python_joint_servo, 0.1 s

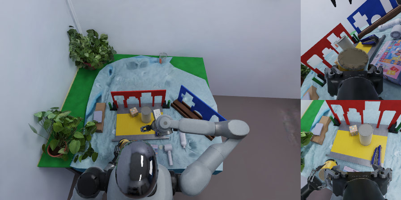R joints 32 46 -62 130 162 -20 70, 367 -24 290, 31 28 -91, 34 -92 -17, 101. L joints 126 -66 -26 -128 31 -6 -3, 304 131 130, 88 -39 -27, -47 -63 -61, 84. Camera -132 -40 1397, 55 1 -84, 2 -100 1
right.servo_j([0.552, 0.801, -1.087, 2.273, 2.836, -0.357, 1.222])
right.gripper.move(0.101)
left.servo_j([2.204, -1.148, -0.450, -2.231, 0.545, -0.101, -0.045])
left.gripper.move(0.084)

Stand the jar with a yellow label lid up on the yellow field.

right.servo_j([0.555, 0.795, -1.085, 2.272, 2.839, -0.362, 1.223])
right.gripper.move(0.102)
left.servo_j([2.157, -1.165, -0.386, -2.195, 0.733, -0.114, -0.130])
left.gripper.move(0.043)
